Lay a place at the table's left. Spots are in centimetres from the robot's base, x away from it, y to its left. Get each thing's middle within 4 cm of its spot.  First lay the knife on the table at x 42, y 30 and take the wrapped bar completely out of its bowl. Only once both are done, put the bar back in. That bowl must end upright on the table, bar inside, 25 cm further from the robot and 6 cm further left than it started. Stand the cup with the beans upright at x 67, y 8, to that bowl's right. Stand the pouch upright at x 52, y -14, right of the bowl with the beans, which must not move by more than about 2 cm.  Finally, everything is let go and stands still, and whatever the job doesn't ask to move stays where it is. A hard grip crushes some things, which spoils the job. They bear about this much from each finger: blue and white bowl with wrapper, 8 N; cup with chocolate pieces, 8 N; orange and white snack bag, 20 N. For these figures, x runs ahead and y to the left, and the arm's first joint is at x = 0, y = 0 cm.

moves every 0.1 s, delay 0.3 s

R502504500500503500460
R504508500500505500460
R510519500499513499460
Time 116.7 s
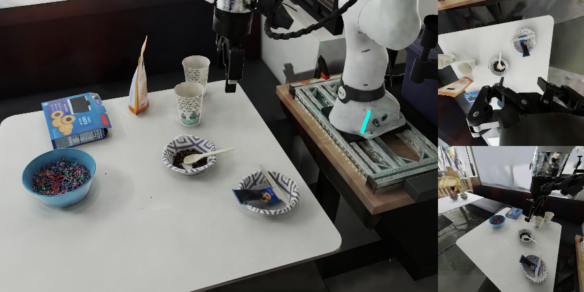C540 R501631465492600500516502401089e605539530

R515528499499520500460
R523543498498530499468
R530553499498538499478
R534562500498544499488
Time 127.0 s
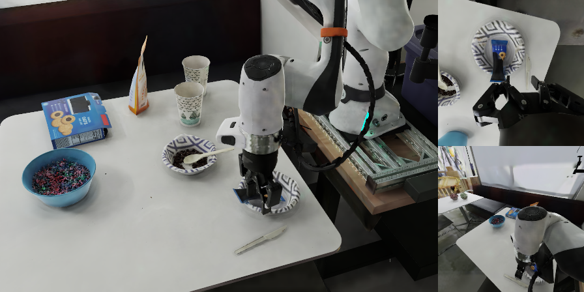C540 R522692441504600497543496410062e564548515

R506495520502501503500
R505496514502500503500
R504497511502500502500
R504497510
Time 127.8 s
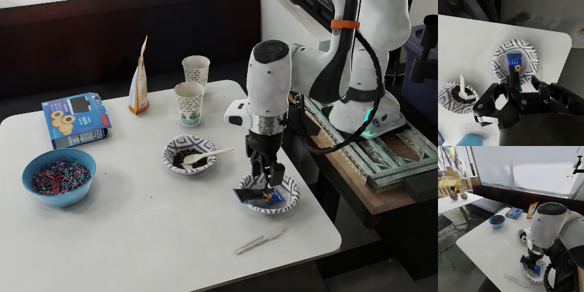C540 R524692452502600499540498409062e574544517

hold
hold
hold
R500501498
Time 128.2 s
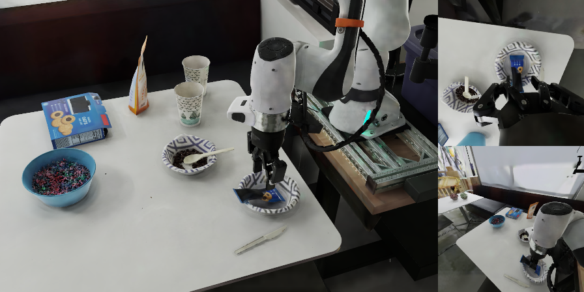C540 R525691454500600500541500409062e576543517

R500501498
R500501498
R500501498
R500501498
R500501498
R500501498
R500501498
R500501498
R500501498
R500501498
R500501498
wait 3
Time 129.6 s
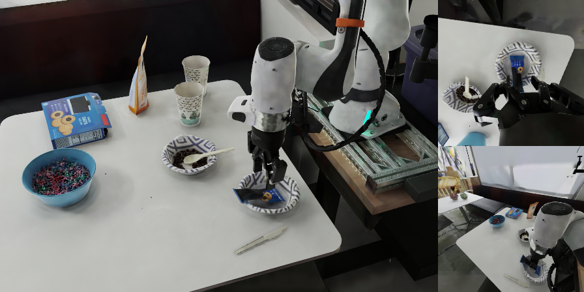C540 R525691454500600500541500409062e576543517

hold
hold
hold
R500504502
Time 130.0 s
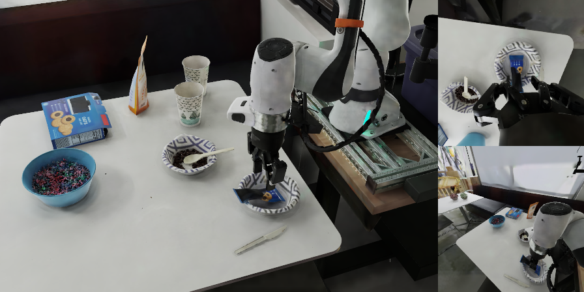C540 R525692453501600500540499409062e575544517

R500507503
R500519504
R500529506
R501537504
R503541501
R504535498
R503526495
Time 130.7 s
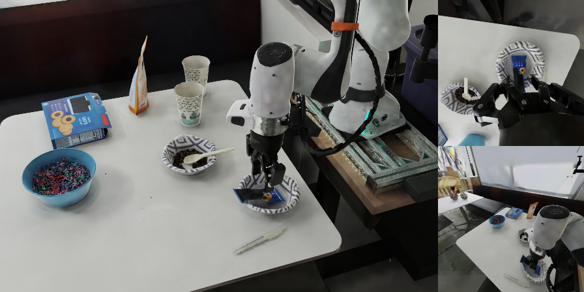C540 R524696455500600501541501409062e571545517

R501515494
R499507494
R499502495
R499500496
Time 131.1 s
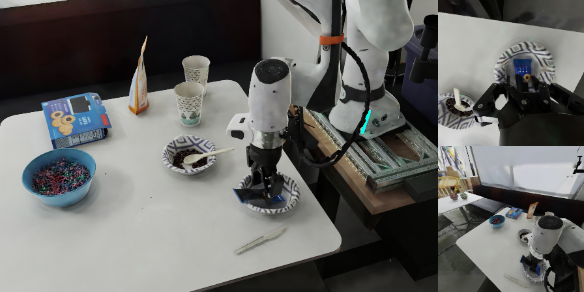C540 R526706456502600501541500409062e561550516

R499500497
R500500498
R500500498
hold
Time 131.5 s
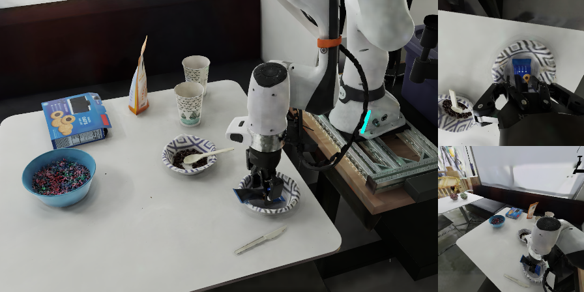C540 R525706455502600500540500409062e559550516

hold
hold
hold
hold
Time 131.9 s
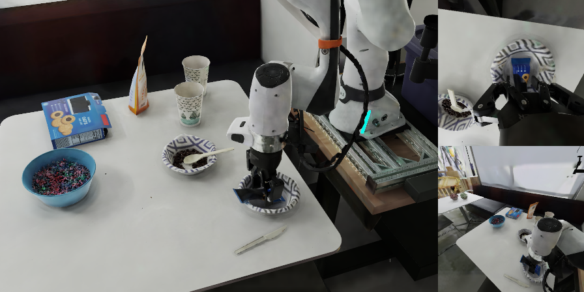C540 R525706455501600500540500409062e559551515

R500500501500501500460
R501500501500501500460
R501500501500501500460
R501500501500500500460
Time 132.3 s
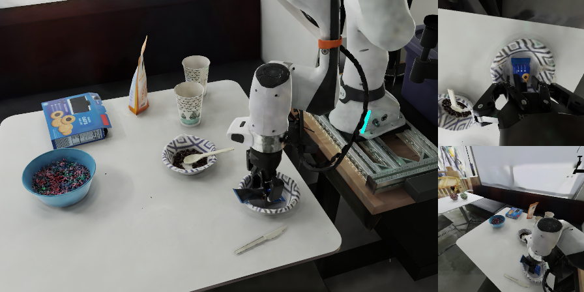C540 R525706455501600500540500408060e559551515

R501500501500500500462
R501500501500500500464
R501500501500500500464
R501495501500500500464
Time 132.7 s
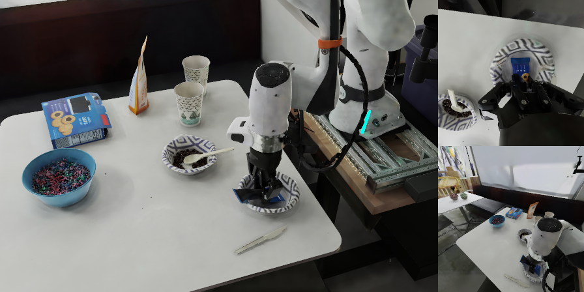C540 R525706455501600500540500408037e559550515

R501490501
R501474501
R501459502
R492450505502499500490
R484447510504498500490
R467460511505498497490
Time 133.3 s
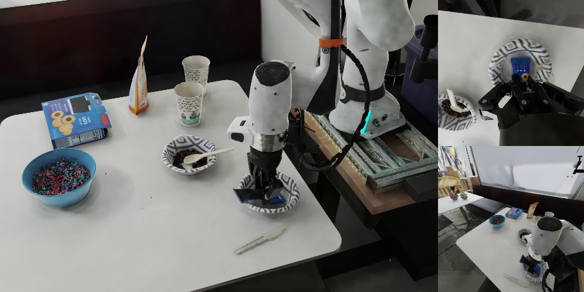C540 R525703452502600497538497408037e563549516

R453474509506497493490
R435489504506498489490
R422500499505498485490
R413509494504498482490
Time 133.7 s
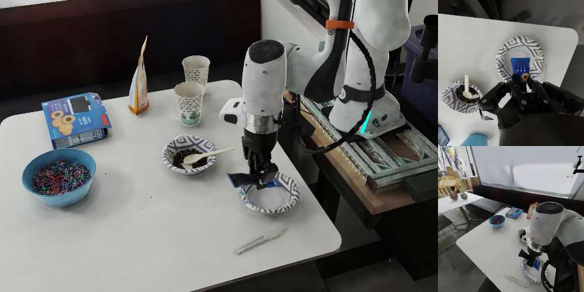C540 R520692454501600501538500408037e570545518

R409516491504499480490
R409520489503499480490
R411520487503498481490
R424528486503498483490
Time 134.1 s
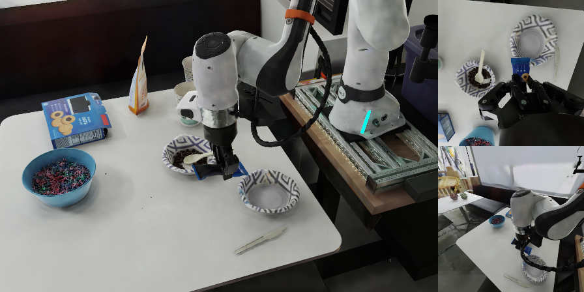C540 R498688457510599508538504408037e558551519

R436535485502498486490
R457543486501498489490
R473548488500498492490
R485539491500498494490
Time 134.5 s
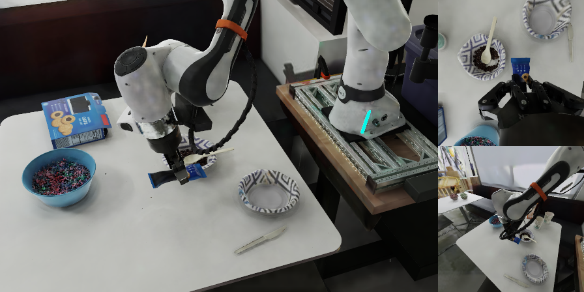C540 R474693457524596512538502407037e537568517

R492528494500497495490
R494512496499497496490
R494502497499498497490
R496500498499498497490
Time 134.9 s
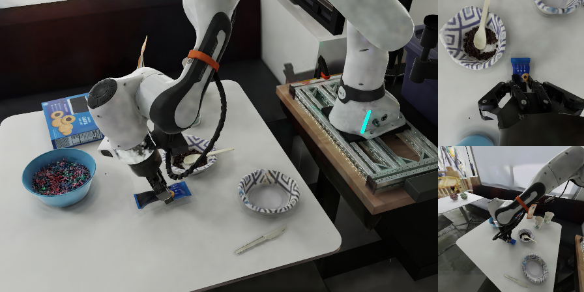C540 R466707455529595514538502407037e528584513

R497500499499498497490
R498500499499498497490
R498500499499498497490
R498500499499498497490
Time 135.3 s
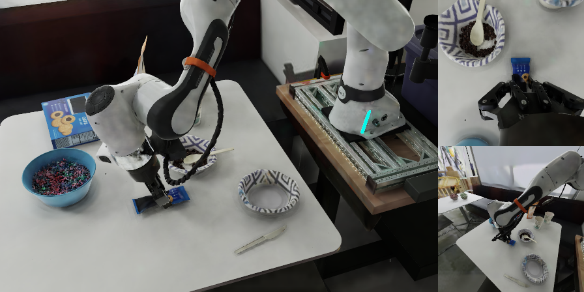C540 R465709454530595514538501407037e526587512

hold
R500500498
R501500498
R502500498
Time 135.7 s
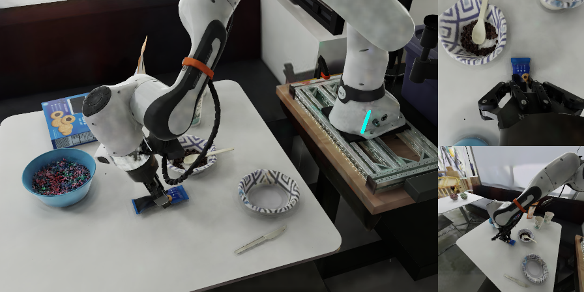C540 R465709454531594514540501408037e526588511

R502500498
R502500498
hold
hold
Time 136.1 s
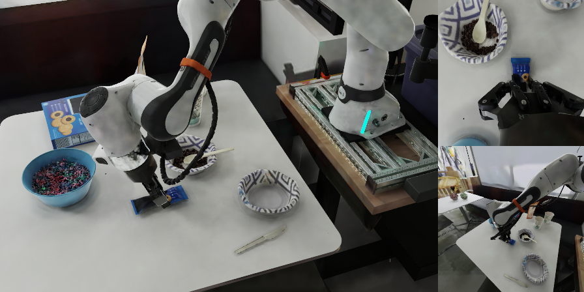C540 R464709454532594514540500408037e525589511

hold
hold
R501499500500500501523
R501499500500500501523
R501499500500500501523
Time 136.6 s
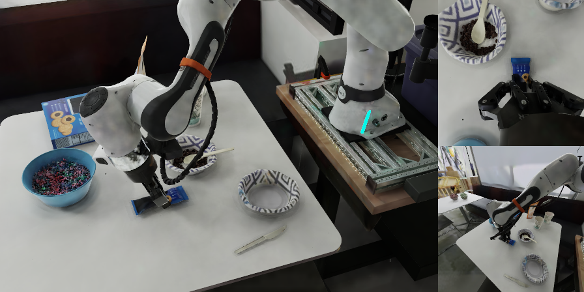C540 R465709454532594514540500408037e525589511

R500499500500500501516
R500495501500500501506
R500490501
R500475502
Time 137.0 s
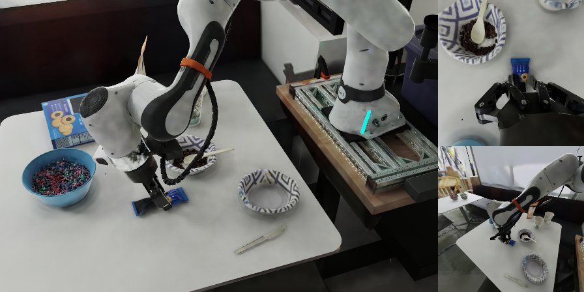C540 R465709454532594514540500408057e526589511

R500461502
R508448504501500500510
R517441507501499499510
R537449512502497498509
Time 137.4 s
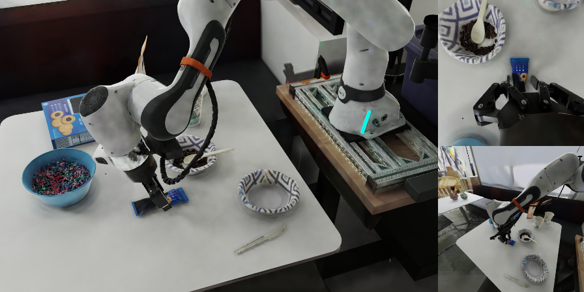C540 R464708453532594513540499408060e526588511

R553461517502496498500
R573475524503495498500
R585484527503494498500
R592489529502494499500
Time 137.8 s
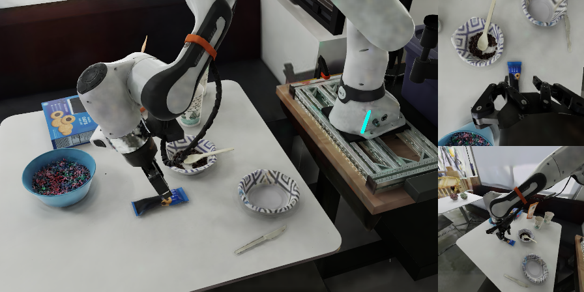C540 R467694451532594513540499409070e530579512

R594490531502494500500
R594489533502494500500
R593488534503493501500
R589488533503493502500
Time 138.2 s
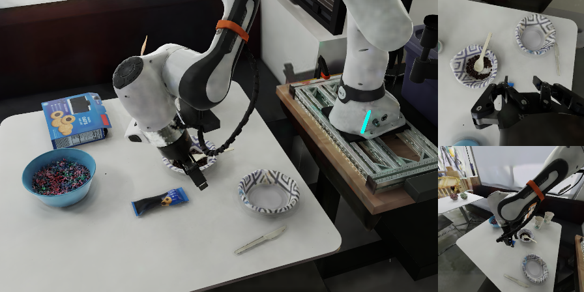C540 R493690454536592516546498411070e541564516

R585489532502494502500
R572490530502494503500
R560491529502495503500
R541492525502496504500
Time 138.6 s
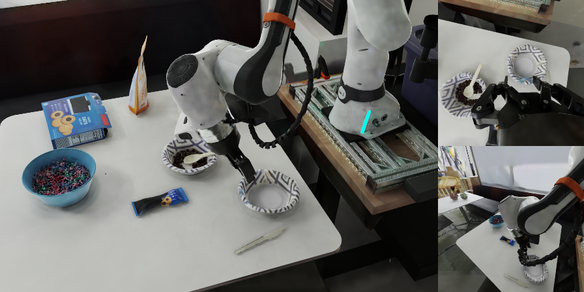C540 R517689458537591519551497414070e554554517

R528493520501497504500
R514495516501498503500
R506496512500499503500
R502498509
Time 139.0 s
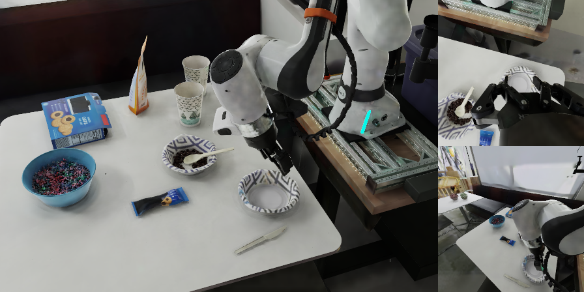C540 R535687463537590522554498416070e567546517

R501498507
R500498507
R500498507
R500498506
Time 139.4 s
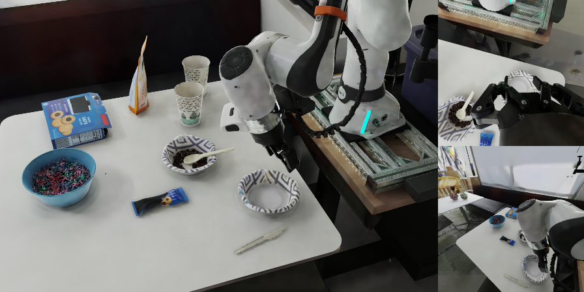C540 R537686465536591522555499416070e572545517

R501498505
R501499502
R500499501
hold
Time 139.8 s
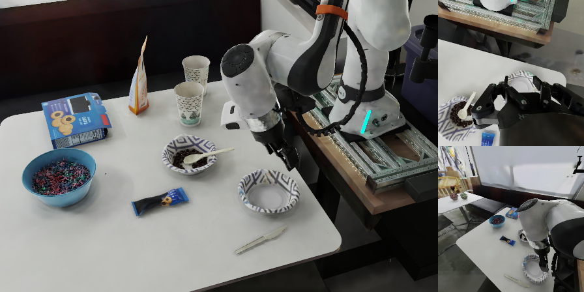C540 R537686466535591522555499416070e573544518

hold
hold
hold
hold
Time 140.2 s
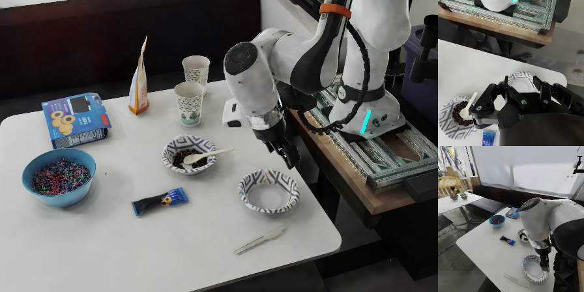C540 R537686467534591522555500417070e575544518

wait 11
R504503499
R508506501
R520515504
R532524508
R540536512
R543544514502501501500
R532546512
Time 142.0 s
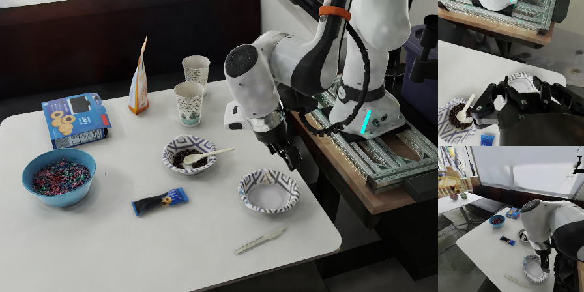C540 R540688467535591521555499417070e573544517

R520545510502501501500
R503534503
R491524496
R481514490
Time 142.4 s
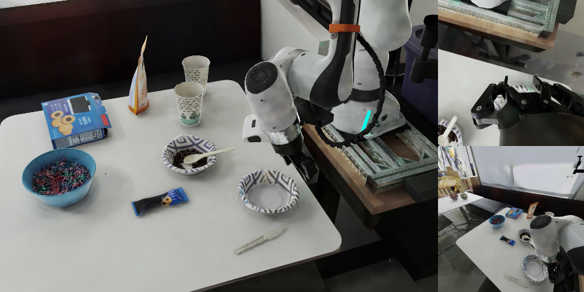C540 R550699469535591521555498417070e569546516

R475507485502501502500
R466503479503501502500
R460502475504501502500
R454501473504500501500
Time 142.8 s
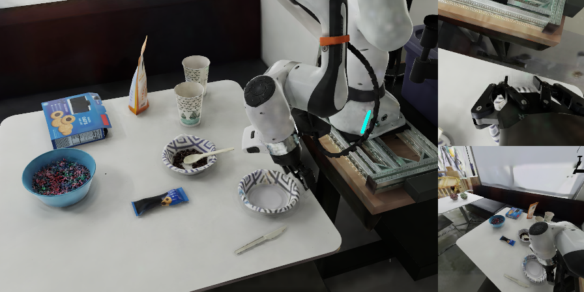C540 R549706468536591520555497417070e560550516

R451502471504500500500
R450504471504500500500
R449505470505500500500
R449506470505500500500
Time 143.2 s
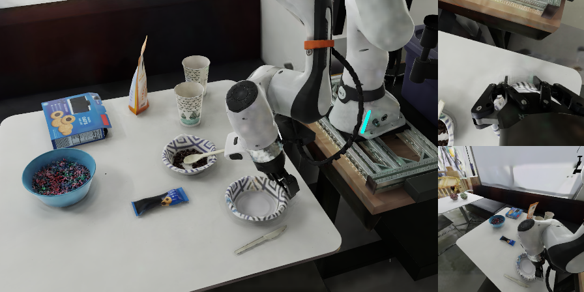C540 R537706460534592519555497416070e554554514

R449506469505500500500
R449506469505500500500
R448505469505500500500
R448505470505500500500
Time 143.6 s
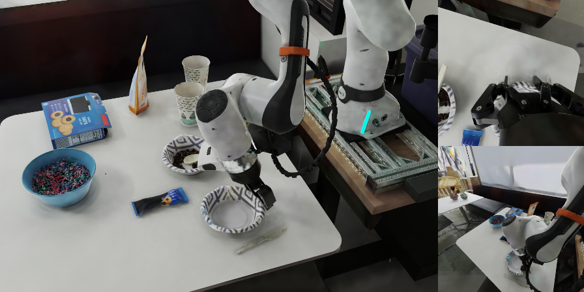C540 R523706451534592518555496416070e546561511

R448505470505500500500
R452506473505499500500
R457506476505499501500
R466506481505498501500
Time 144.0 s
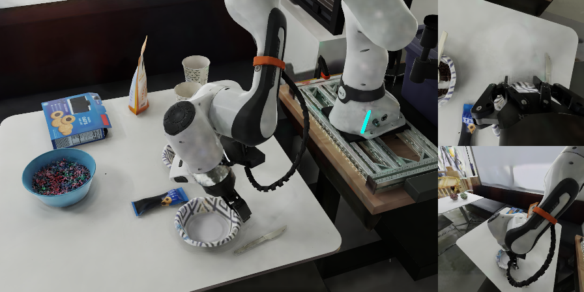C540 R508706441535592518554496416070e539570507

R473505486505498501500
R482503493504498501500
R488502498504498501500
R492501502504497501500
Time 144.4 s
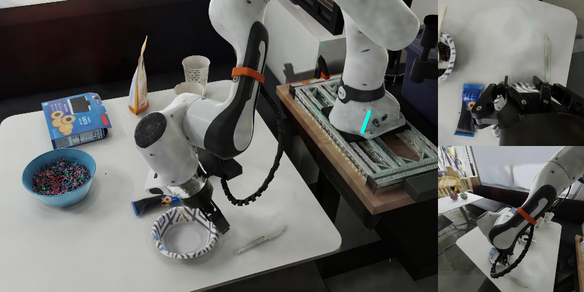C540 R497707434535592518553496415070e535579502

R494500503505497501500
R495499504505497501500
R495499504505498502500
R496500502504498502500
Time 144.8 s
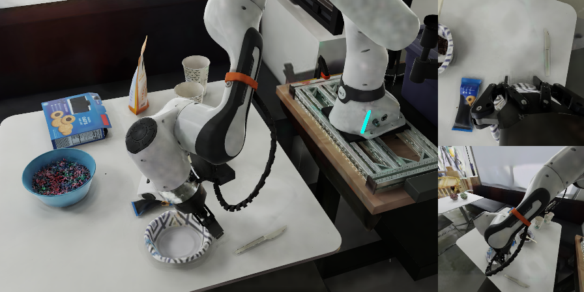C540 R495707432536592518553496415070e533582500

R498500501
hold
hold
hold
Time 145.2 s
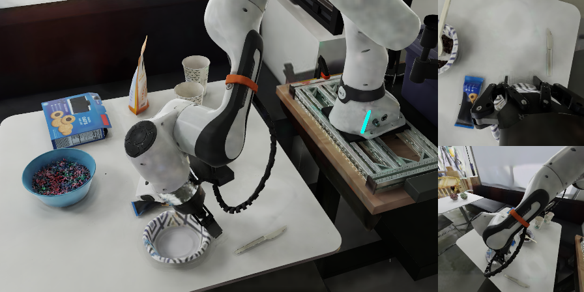C540 R494707432535591522555499416070e533583499

hold
hold
hold
hold
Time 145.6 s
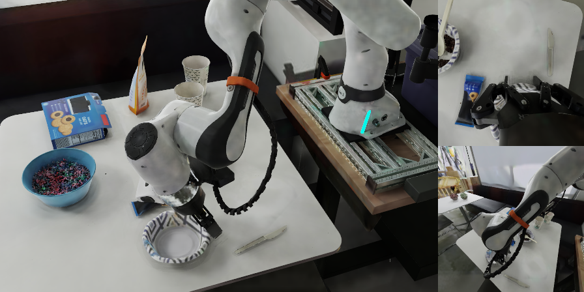C540 R493707432534591523555500417070e534583498

R503495502
R505489503
R511473507
R517457511
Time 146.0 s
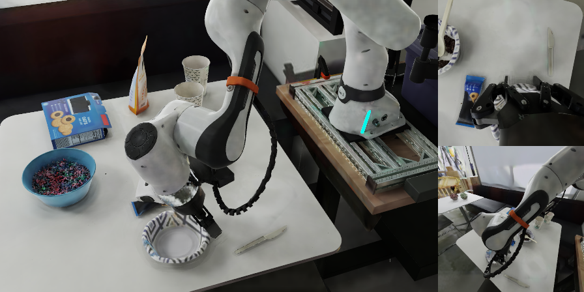C540 R493707433534591523555501416070e534582498

R515446517499501500493
R513442524498503500493
R494456532498505501495
R478472538498507501500
R458491541497508501500
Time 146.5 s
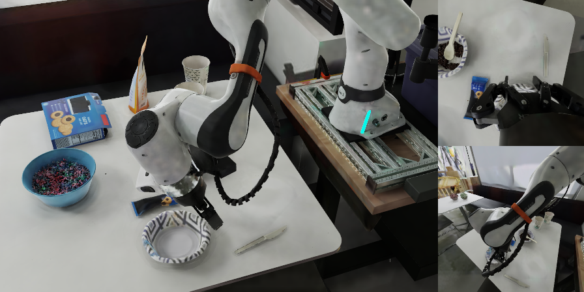C540 R494699433533591523555501416066e536578500

R444505543496509501500
R442510536495508501500
R444511526494507501500
R458511513494505500500
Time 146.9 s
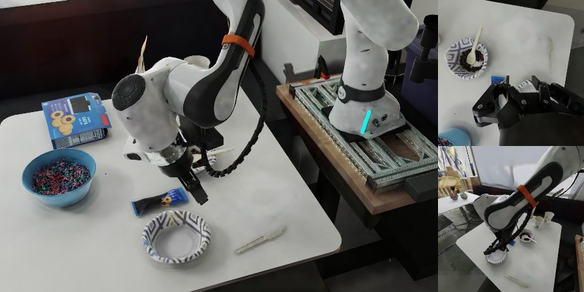C540 R484690444532593521548504412063e537572506

R470509504495503500500
R484506496496501499500
R493503493496500499500
R498500494497499499500
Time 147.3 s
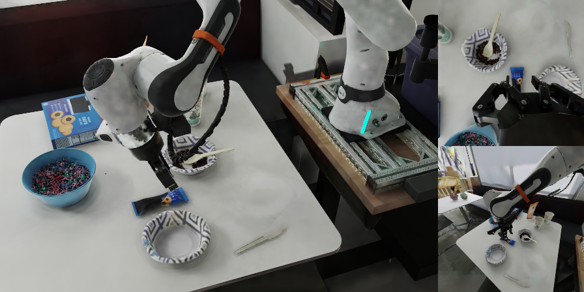C540 R468692455531594517540504408063e533576510

R500499495497498498500
R501499495497498498500
R502499495497498498500
R502500496497499499500
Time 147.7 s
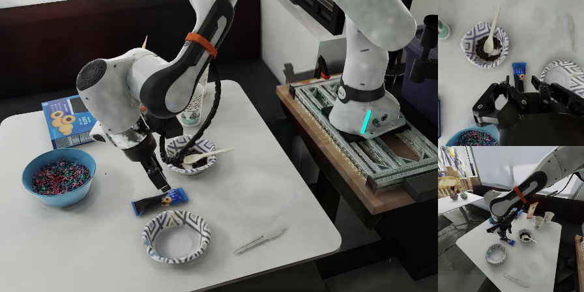C540 R465694455531594516538503408063e531579510

R501500498
hold
hold
hold
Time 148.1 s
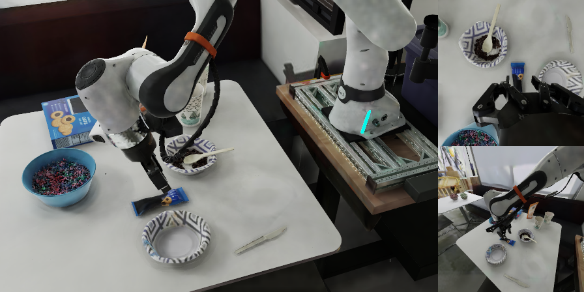C540 R465693454532594514540501408063e531579510

hold
hold
hold
hold
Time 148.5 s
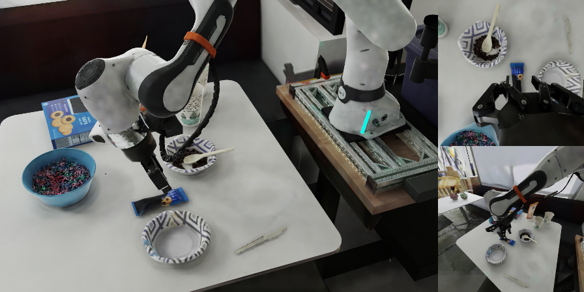C540 R465693454532594513540500408063e531579510

R499504500
R500508500
R499521500
R499533500
R500541500
R500544500501500500500
R500536500
